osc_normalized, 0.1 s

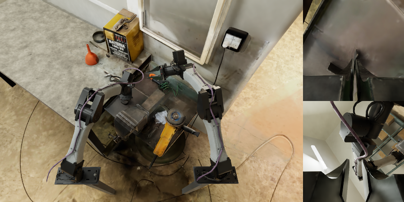R 497 -12 274, 8 94 -34, -71 -18 -67, 23. L 484 129 41, 43 -4 -90, -1 -100 4, 3. Camera -148 -18 1065, 51 -1 -86, 0 -100 0

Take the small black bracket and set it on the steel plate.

[0.000, 0.000, 0.000, -0.003, 0.002, -0.005, 0.47, -0.010, 0.005, -0.015, 0.004, 0.008, -0.001, 0.26]
